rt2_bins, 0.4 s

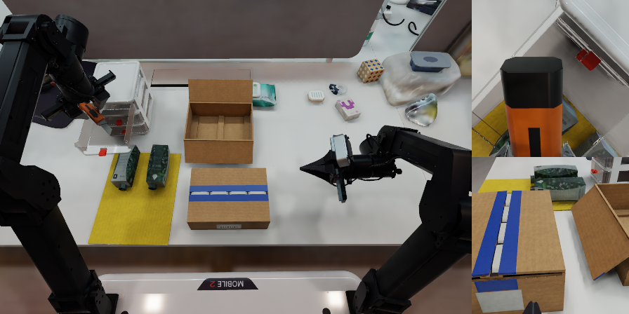R 298 -183 133, 7 98 -19, 100 -7 0, 0. L 422 345 202, 16 18 -97, 73 -68 -1, 24. Camera 0 -4 704, 50 -1 -86, -1 -100 1

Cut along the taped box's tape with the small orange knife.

0 128 128 128 128 128 128 255 113 94 138 153 96 99 255
